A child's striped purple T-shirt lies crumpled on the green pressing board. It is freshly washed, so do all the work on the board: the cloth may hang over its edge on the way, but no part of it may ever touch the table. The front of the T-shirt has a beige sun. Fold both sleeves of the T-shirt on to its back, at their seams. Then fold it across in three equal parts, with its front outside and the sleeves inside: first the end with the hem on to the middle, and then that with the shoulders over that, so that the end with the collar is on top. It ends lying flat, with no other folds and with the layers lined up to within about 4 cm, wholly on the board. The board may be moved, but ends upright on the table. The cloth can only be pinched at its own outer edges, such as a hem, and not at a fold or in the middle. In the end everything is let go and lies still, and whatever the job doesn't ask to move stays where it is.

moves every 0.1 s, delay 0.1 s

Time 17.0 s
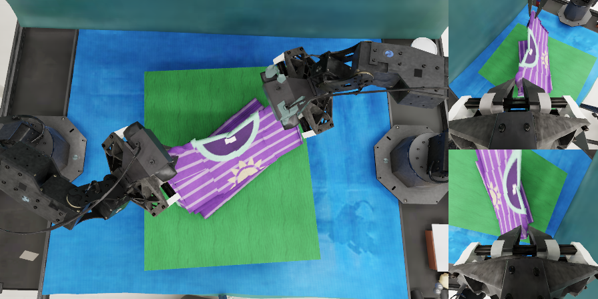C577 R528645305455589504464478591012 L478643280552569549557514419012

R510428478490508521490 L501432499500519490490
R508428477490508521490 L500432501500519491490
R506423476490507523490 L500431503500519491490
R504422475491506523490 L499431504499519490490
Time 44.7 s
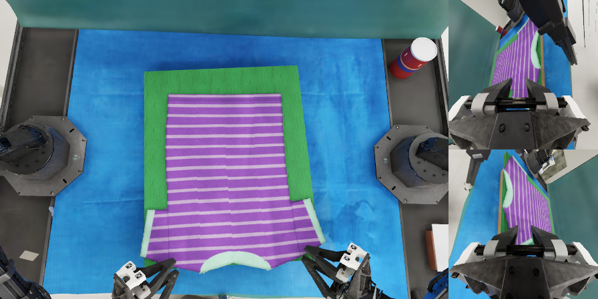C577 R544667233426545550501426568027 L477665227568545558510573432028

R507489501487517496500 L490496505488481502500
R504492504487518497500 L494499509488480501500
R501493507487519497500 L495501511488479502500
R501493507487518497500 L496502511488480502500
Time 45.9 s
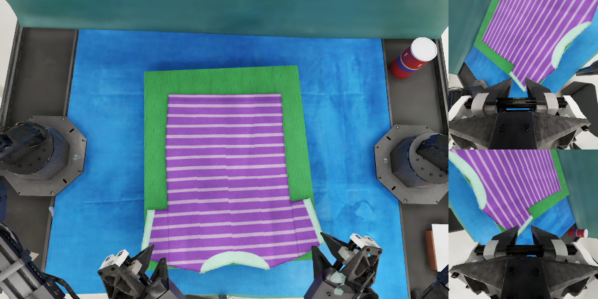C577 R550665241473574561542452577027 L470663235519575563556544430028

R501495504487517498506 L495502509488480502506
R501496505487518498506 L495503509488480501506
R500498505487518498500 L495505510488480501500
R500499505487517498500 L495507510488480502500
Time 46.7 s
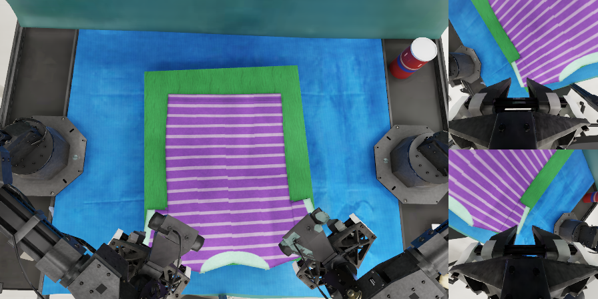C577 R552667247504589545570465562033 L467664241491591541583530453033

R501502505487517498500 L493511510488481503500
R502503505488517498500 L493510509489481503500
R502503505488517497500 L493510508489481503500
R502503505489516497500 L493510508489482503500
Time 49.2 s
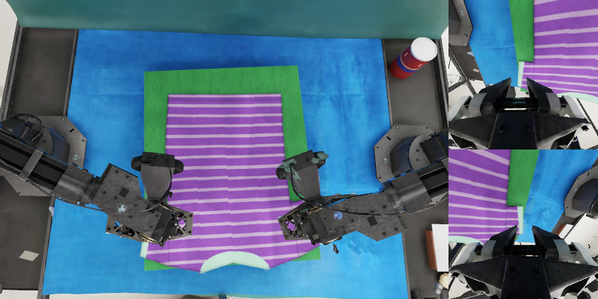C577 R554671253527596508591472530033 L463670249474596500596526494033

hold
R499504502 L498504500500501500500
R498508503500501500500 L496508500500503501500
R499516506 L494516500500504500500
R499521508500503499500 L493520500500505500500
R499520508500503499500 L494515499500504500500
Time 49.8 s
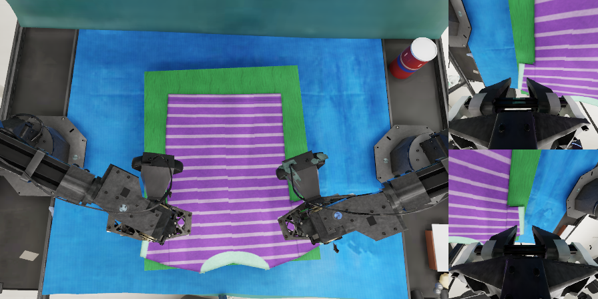C577 R554674253525596507592474530033 L462674250473596500596527493033

R500519507 L495514498500503500500
R501518505 L496513498500503500500
R502517504 L496513498
R502516504 L497511498
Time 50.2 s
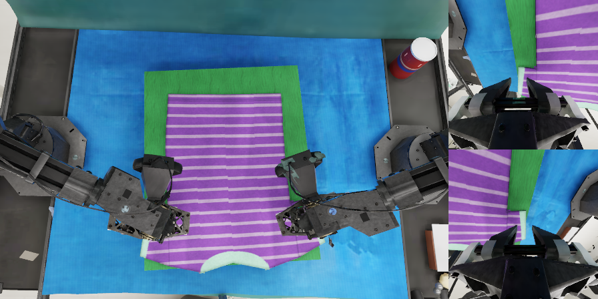C577 R553678254525597506592475529033 L461679250473596501596527492033

R501514504 L497509497
R501513504 L497508497
R502513504 L498508497
R502513505 L496509498
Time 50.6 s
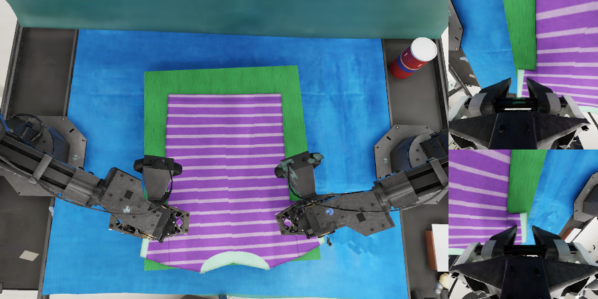C577 R554681254525597506592475529033 L461681250474596501596526492033

R502513505 L496509497
R501512504501501498467 L496509497500502501467
R501511504501501497467 L496508498500503502467
R503511505502501496479 L494507498500503502480
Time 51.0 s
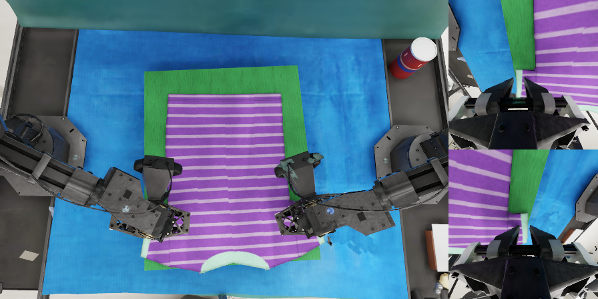C577 R554682254524597506593476529016 L461682250475597500596525492016

R501509504501500498489 L498506498500502501489
R501509504501500498489 L498506498500502501489
R501509505501501498489 L498507498500502501489
R501508504 L498506498
R501508504 L498505497
R501509504 L498506498
R501508504 L498506498
R501508504 L498506498
R501508504 L498506498
R500508503 L498506498
R500508504 L498506498
R501508504 L498506498
R501509504 L498506498
R501508504 L498505497
R501508504 L498506498
R502509504501501497490 L498506498
R501509504 L499497499499501501490
R501509504 L501488498497500501490
R501509504 L503476498495499502490
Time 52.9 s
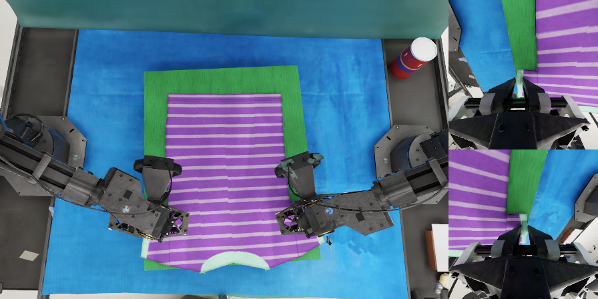C577 R554682254524597506592475529011 L460682250473596500596527491011

R501509504 L508462497493498501490
R501509504 L509464498493498500490
R501509504 L516464499494497500490
R501509504 L522464498494496502490
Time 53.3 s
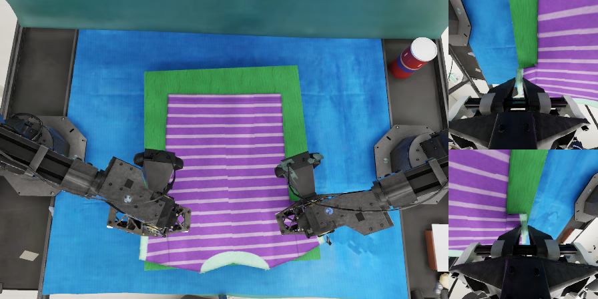C577 R554682254524597506592475529011 L462673250469595494595530493011

R501508504 L519471498495497502490
R501509504 L525479499496495506490
R501509504 L532483499497494509490
R501509504 L537495500499493513490
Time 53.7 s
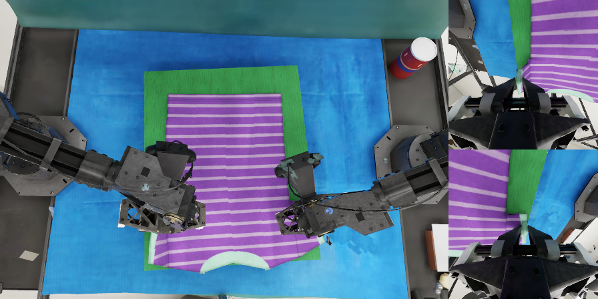C577 R554682254524597506592475529011 L469665250464593488593536496011

R501509504 L536508501500493516490
R501508504 L528514500500496513490
R501509504 L521515500500497509490
R501509504 L512506498500498504520
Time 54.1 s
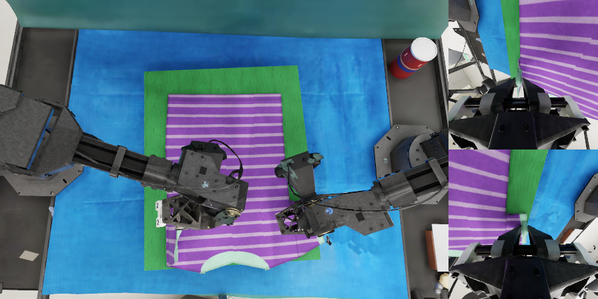C577 R554682254524597506592475529011 L480669250449585485585552503011

R501509504 L506499498500499501520
R501509504 L503495498499500499516
R501509504 L503495499
R501509504 L502495498
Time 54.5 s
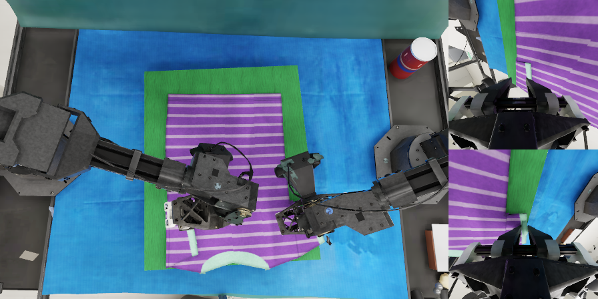C577 R554682254524597506592475529011 L482671250446583485583555504030

R501509504 L502495498
R501509504 L501496499
R500500504498502497490 L496488500500499496500
R498491503495503496490 L491480499501499492500
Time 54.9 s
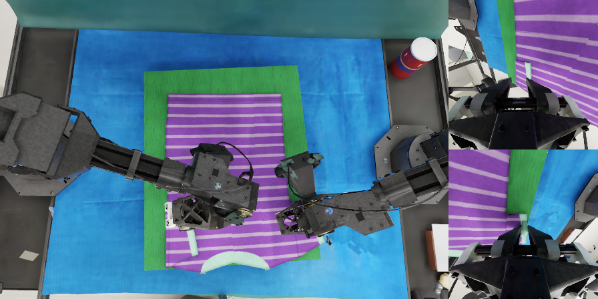C577 R554682254525597506592475529011 L482671250447583485584554504031

R495474502490506495490 L482469501502500486500
R489458501486508495490 L475463502503500482500
R480455501487512495490 L474472509503503482500
R473460500489514494490 L475483517504506483500
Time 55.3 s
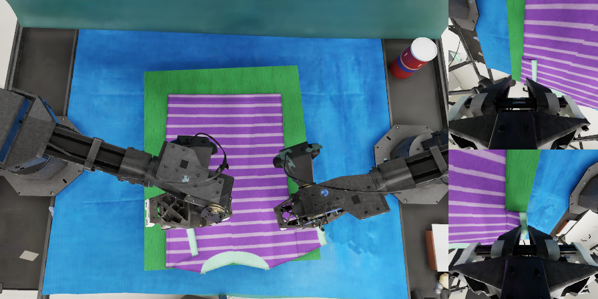C577 R553674254531595492592472526011 L477661251461591485592540506031

R477473499493510495490 L482493516503506488500
R473484499496512491490 L482497520504507488500
R469490498498513488490 L480499523504508487500
R475494500499510491490 L484499518503507490500
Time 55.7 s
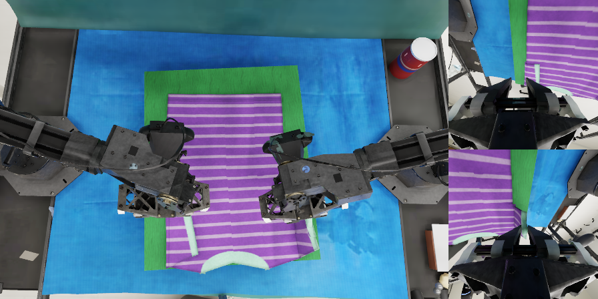C577 R545664253537591480593466516011 L471657258477597491597524501031

R478502502501508491490 L486500517503506491500
R480508502502507491490 L487502517503506492500
R481511502502507490490 L487501517503505491500
R483509501502506492490 L489502515503505493500
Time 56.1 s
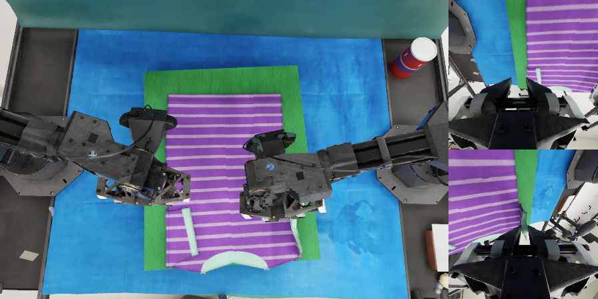C577 R538664253545586478589455507011 L466656263488599495599511495031

R488506503501505495490 L493502511502503496500
R490505502501504497490 L495504508502503497500
R491506502501503497490 L495504507502503497500
R491507502501503497490 L495503508502503497500
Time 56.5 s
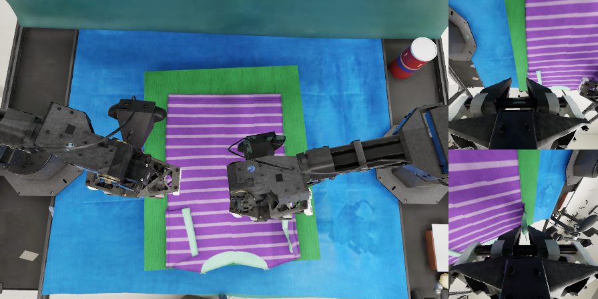C577 R535667252550584478586450503011 L464655267495600496600505493031

R492507502501503496490 L495503508502503498500
R492507503501504497490 L495504508502503498500
R493506503501503497490 L496504507502502498500
R494503503500503498520 L498504505
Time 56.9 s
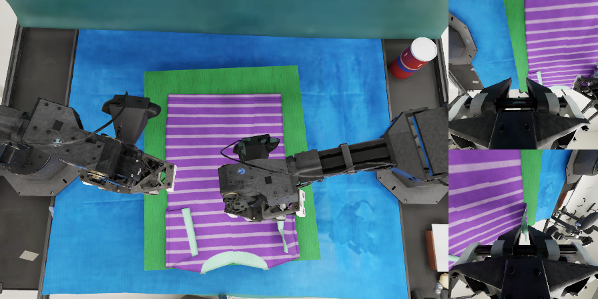C577 R533669252553582478584446501011 L462654268498600498600501491031

R495501503500502499520 L498505504
R496500503500502500515 L498506503
R496500503 L499505502
R497500503 L499505502
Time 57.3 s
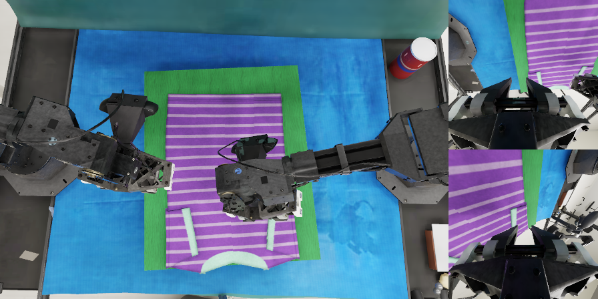C577 R533670252553582478584445500029 L462654269500600498600500491031

R497500503 L499505502
R497500503 L499504501
R498500502 L500503501
hold
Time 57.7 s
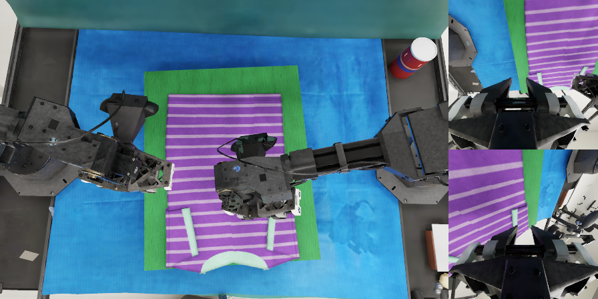C577 R532670253553582477584445499029 L462655269499600498599500490031

hold
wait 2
R505491500501501504500 L501502505501504500500
R511482500501501508500 L500502510503508500500
R519470503502499513500 L500503518505513499500
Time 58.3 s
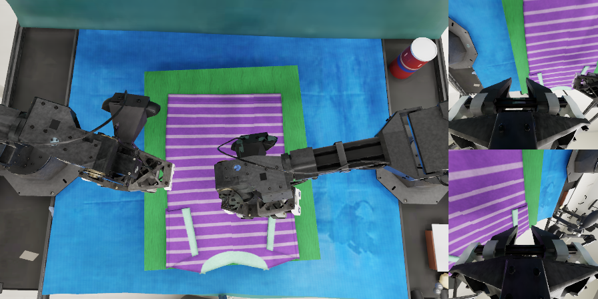C577 R532669253551583477585447498029 L462656270499600500599501486031

R523465506502498516500 L500503523506517498500
R518475505502497512500 L500500517505512498500
R513487512503490509500 L500499518505512497500
R510497520504483507500 L500500522506516497500
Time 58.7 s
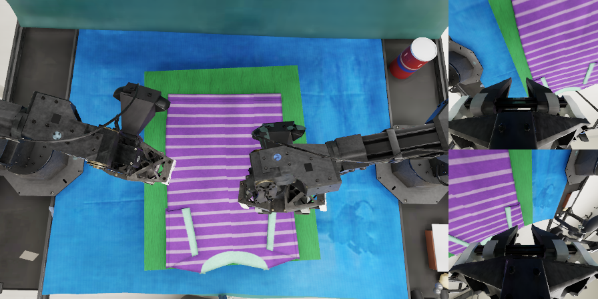C577 R537660256538590479592461497029 L462657277500600506595502469031

R508500526504479507500 L501500527507520497500
R507501528505478507500 L501500528507520496500
R506502531505479507500 L501501528508520496500
R506501533506479508500 L501501527508520496500
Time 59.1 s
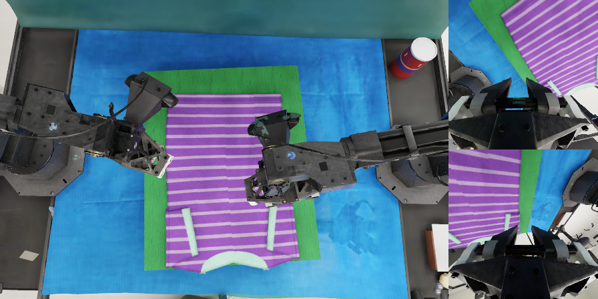C577 R539660264534594492593468519029 L462659286505599514584503446031

R506501533506479508500 L502501528508520496500
R506502532505479507500 L502502528507520497500
R506502532505479507500 L506504528507519496506
R506502533506479507500 L510506528508520496506
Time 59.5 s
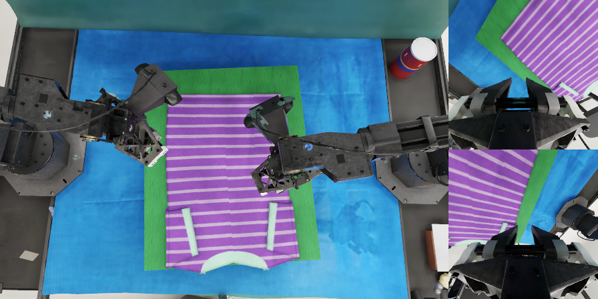C577 R540660275526597505588475541029 L462660295513597520567507426032

R505502533506479507500 L513507528508520496500
R505502532506478507500 L514508528508520496500
R504504532506478507506 L514509528507520496500
R502504532506478508506 L515510528507520497500
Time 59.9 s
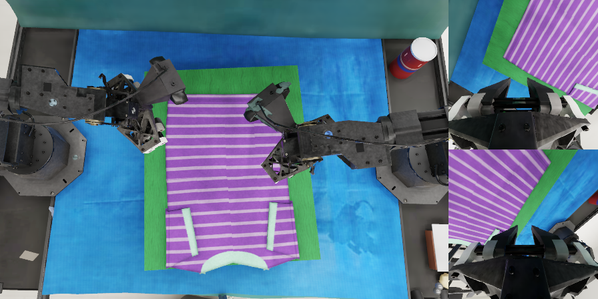C577 R541661286514598515576479561031 L466663305523594525546512412036

R498506532506478507500 L515511528507520497500
R496508532505479507500 L515511528507520496500
R495509531505479507500 L515511527507520496500
R494510531506478507500 L515510527507519496500
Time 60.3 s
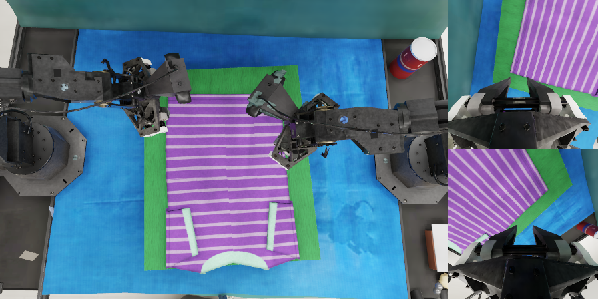C577 R540663296501598522560482578035 L471668316532591526521520404036

R494509531506478508500 L513508521505515497500
R494509530506478508500 L511506517504511497500
R494509530505478507500 L508503508502506497500
R494510530505478507500 L505501502500502498500
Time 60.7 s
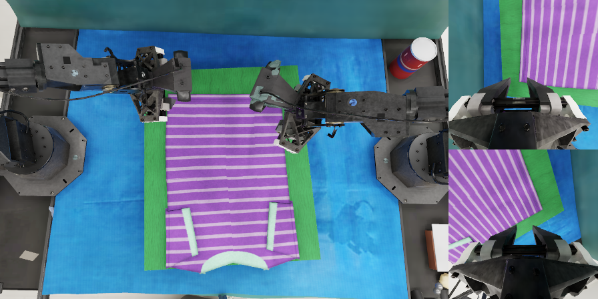C577 R537666307485595526539482590035 L474671323539588526503527404036

R493509529505479507500 L503499500
R494509526505481507500 L503498499
R496507517503487505500 L503498500
R498506514503488504500 L503498500
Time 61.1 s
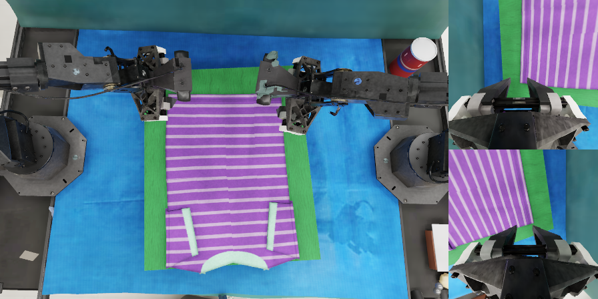C577 R535668317472592526518479596035 L474671324540588526502527404036

R498506512503488504500 L503498500
R497505511502489504500 L501498500
R498505511502492503500 L502498500
R499505508501493502500 L502498500
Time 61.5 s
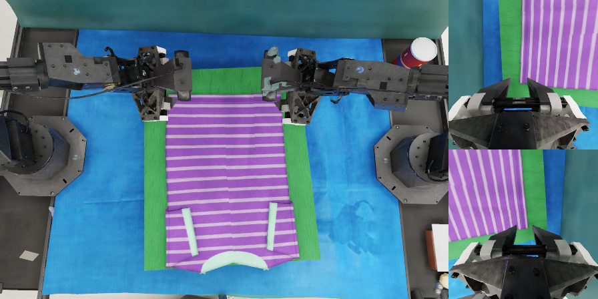C577 R533669322464590524506477597035 L475671324540588526502527404036

R499506506501494502500
R499506506501494502500
R500507506501494502500
R500508505501494501500
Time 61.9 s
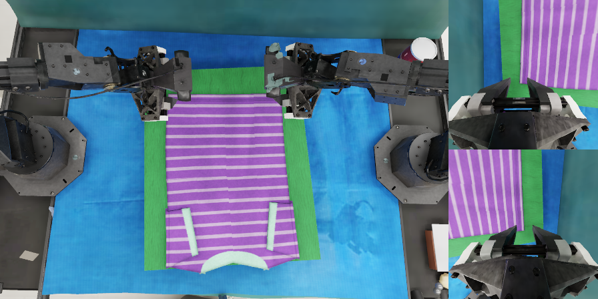C577 R532669325459589523500475597035 L475671324540588526502527404036

R501507503501496500500
R501507500
R502508499
R501508498
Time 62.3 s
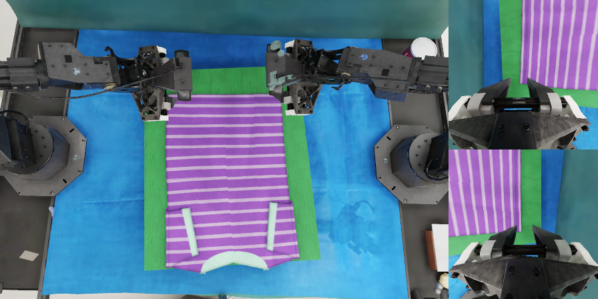C577 R532669327458588522497474597035 L475671324540588526502527404036

R501507498
R501507498
R501506499
R501503499
R500502499
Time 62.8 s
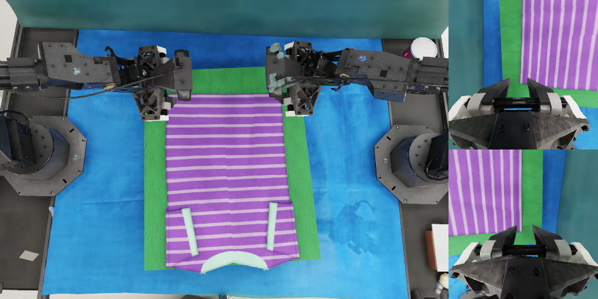C577 R533671326458588522496474597035 L475671324540588526503527404036

hold
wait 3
R498506500 L501506501500501500500
R496512500 L503512502500502500500
R496519500 L504520503500503500500
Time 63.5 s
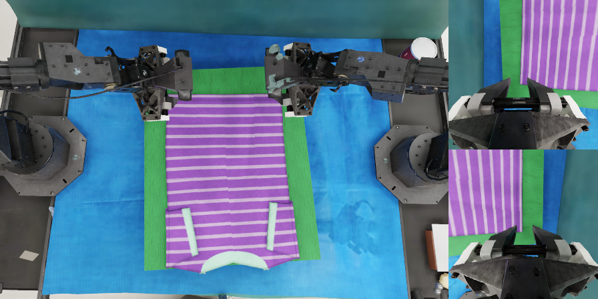C577 R532672326458588522496474597035 L476671324541587526502527404036

R495519500499501500500 L502523503500503501500
R495516500 L500523503500503502500
R496513499 L498520503500502502500
R497511499 L497517502
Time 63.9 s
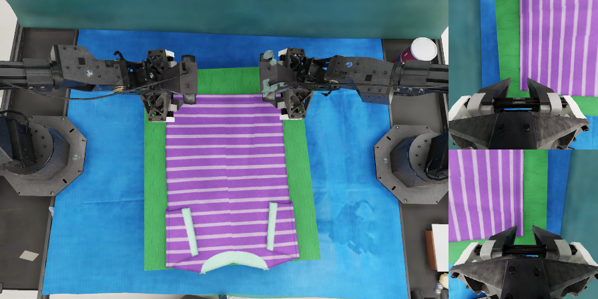C577 R531679327458588521497475597035 L479677325543587525499528404036

R497510498 L497514502499501502500
R497508499 L496514501500502502500
R498508499 L496514502
R498510498 L496514501500502502500
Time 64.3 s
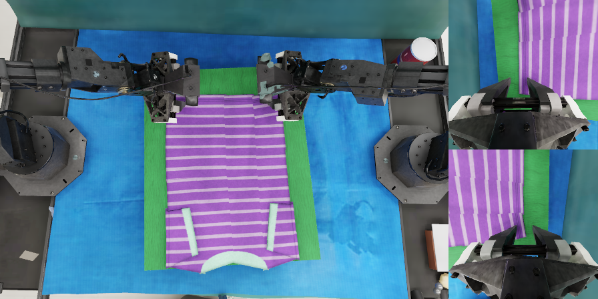C577 R530681327458588522497475597035 L480680325544587524498527404036

R500512498 L496512501
R501511498500500498464 L494511501499501503464
R503510498499500497464 L493511501499500503464
R505510501499501497479 L492510502500500503477
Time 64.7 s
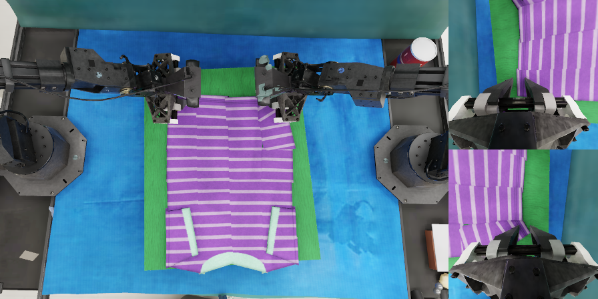C577 R528681327456587522497473596019 L481681325545586523497528404017

R505509500499501497484 L492509500500500503489
R505509500499501497484 L493508500499500503489
R505509500499501497484 L492508499499500503489
R505509499499501497490 L493508499499500503490
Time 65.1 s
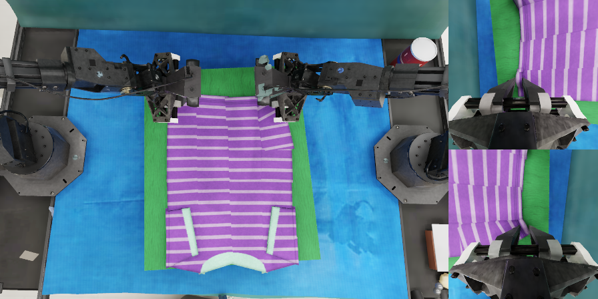C577 R528682327456587523497473596017 L481681326545586524497528404012

R505508500 L493508499
R505508500 L494507500
R505509499499501497490 L493507500
R505508499 L494506500
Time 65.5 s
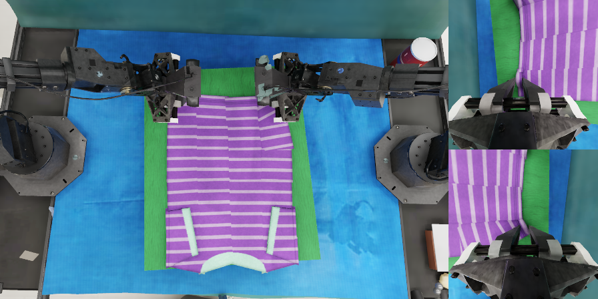C577 R528682327456587523497473596016 L481681326545586523497528404012

R505509500499501497490 L494507500
R505508500 L494506500
R505509499499500497490 L493507500
R505508500 L494507500
R505508500499501497490 L494507500
R505508500 L494507500
R505509500498501497490 L494506500
R505508500 L494506500
R504505499 L494506499
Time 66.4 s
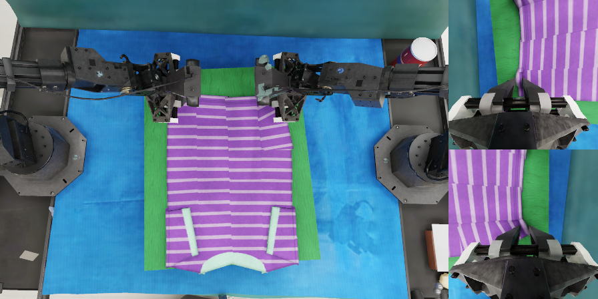C577 R528682327456587523497473596016 L481681326545586523497528404012

R504502500 L494507500
R504503500 L494507500
R503504500 L494507500
R502503499 L494507500
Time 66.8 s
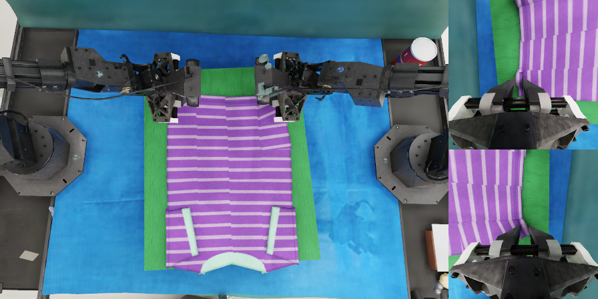C577 R528682327457587522498474597015 L481681326545586523497528404012

R502503499 L494507500
R502503499 L494506499
R502504499 L494507499
R502503500 L494506500
R502503499 L494507500
R502503499 L494507500
R502504499 L494507500
R502504499 L494507499
R502503500 L494507500
R502503500 L494506500
R502503500500500499522 L494507500
R502504499500500499522 L494507500
R502504499499500498518 L494506500
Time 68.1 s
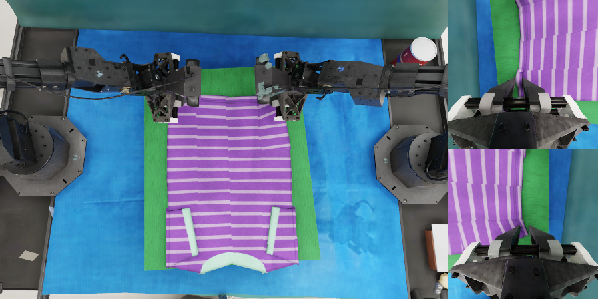C577 R529681328457587523498474596024 L481681326545586523497528404012

R502505494 L494507500
R501505493 L494506500
R501506493 L494506500
R501506493 L493507500
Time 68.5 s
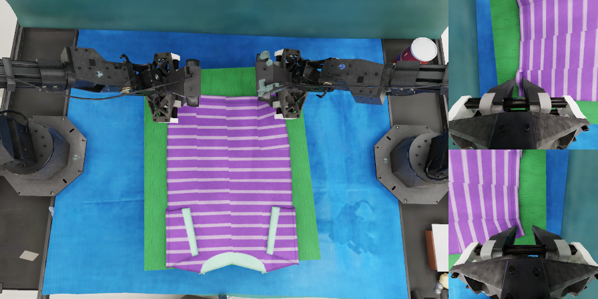C577 R529681329457587523499474596034 L481681326545586523497528404012

R503498492 L494507500
R506490491 L494507500
R507483491 L494507500
R506476491 L494506500
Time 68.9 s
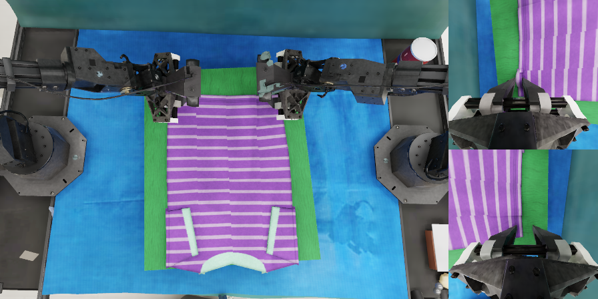C577 R531681327460589522498475597035 L481681326545586523497528404012

R502479496 L494507500
R500485498 L494506500
R497489500 L494507500
R496490500 L494507499
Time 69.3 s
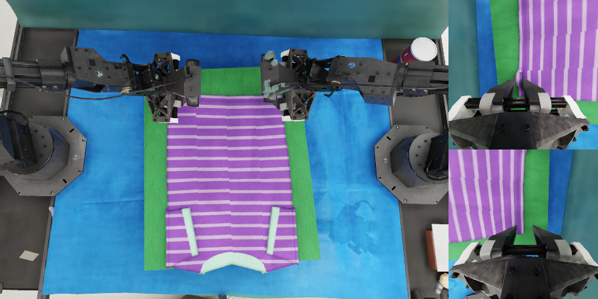C577 R532677326461589521497476597035 L481681326545586523497528404012

R497491500 L494507500
R497491500 L494506500
R497492500 L494507500
R497494500 L493507500
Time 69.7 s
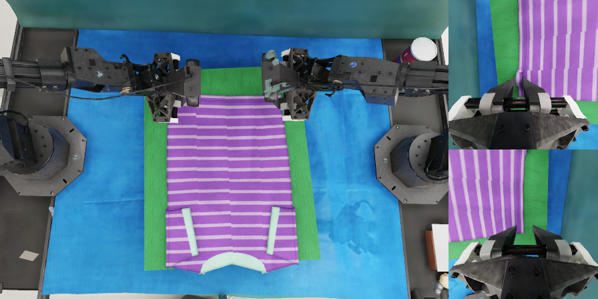C577 R532676325460589521497476597035 L481681326545586523497528404012

R498497500 L493507500
R499498501 L493507500
L493507500
L493507500
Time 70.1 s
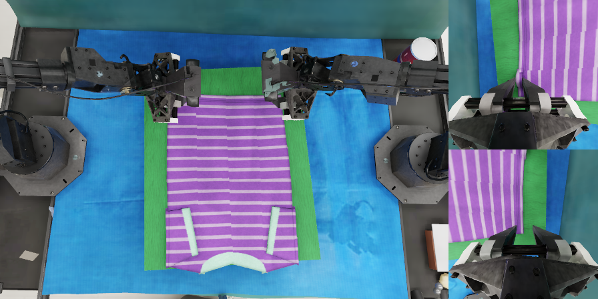C577 R532675326459589521497475597035 L481681326545586523497528404012

L494506500
L494506500
R499504500501500501495 L494507500
R498509501500499500495 L494507500
R497514500 L493507500
R499520500 L494507500
R499520500 L494507500
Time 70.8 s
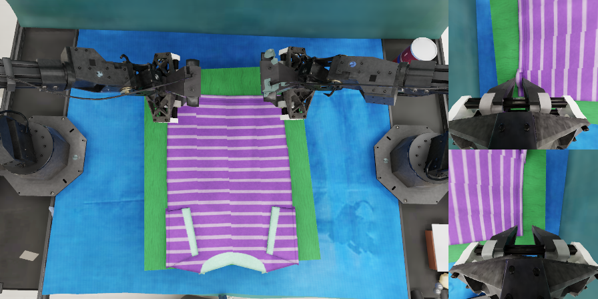C577 R530676326457588522496474597031 L481681326545586523497528404012

R501520500500499498500 L494506500
R502518499 L494506500
R503519498 L493507500
R503519498 L494507500
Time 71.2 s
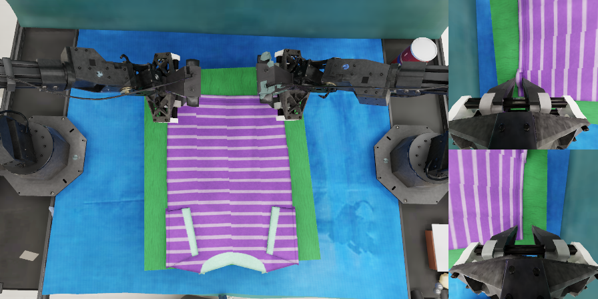C577 R528679327456587522496474596031 L481681326545586523497528404012

R503519498499499497500 L494507500
R505517498499500497500 L494506500
R505514498499500498468 L494506500
R506512498499500498468 L494506500
